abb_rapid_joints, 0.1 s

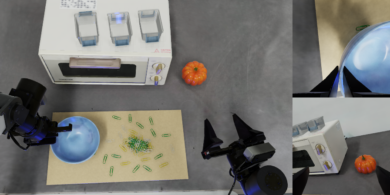R joints 8 2 10 -11 -9 18, 225 -244 197, 96 28 -7, 24 -92 -30, 88. L joints -18 80 54 -60 12 -19, 213 197 75, -2 -21 -98, 1 -98 21, 5. Camera -5 2 857, 41 -8 -91, -3 -100 7
T_ROB_R: MoveAbsJ [7.5,2.4,10.3,-10.6,-9.0,17.6], vmax, fine, tool0;
T_ROB_R: g_MoveTo 87.8;
T_ROB_L: MoveAbsJ [-18.0,79.9,54.0,-60.3,11.9,-19.1], vmax, fine, tool0;
T_ROB_L: g_MoveTo 4.8;

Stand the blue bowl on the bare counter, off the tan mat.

T_ROB_L: MoveAbsJ [-17.7,79.7,54.4,-61.0,12.5,-18.8], vmax, fine, tool0;
T_ROB_L: g_MoveTo 0.0;
